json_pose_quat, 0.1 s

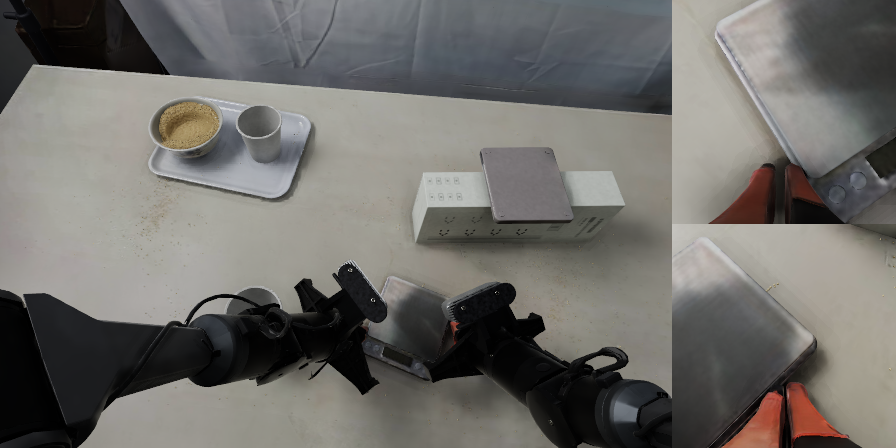R 274 -142 18, 55 29 -78, 50 -86 3, 2. L 256 -1 13, 37 -41 -83, -77 -64 -3, 2. Camera 61 7 642, 50 6 -86, 12 -99 0
{"right": {"position": [0.274, -0.142, 0.018], "rotation": [0.073, -0.910, -0.251, -0.322], "gripper": 0.002}, "left": {"position": [0.256, -0.001, 0.013], "rotation": [0.108, 0.866, -0.409, 0.266], "gripper": 0.002}}

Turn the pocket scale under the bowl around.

{"right": {"position": [0.282, -0.144, 0.017], "rotation": [0.071, -0.913, -0.243, -0.319]}, "left": {"position": [0.243, -0.005, 0.013], "rotation": [0.112, 0.860, -0.421, 0.264]}}
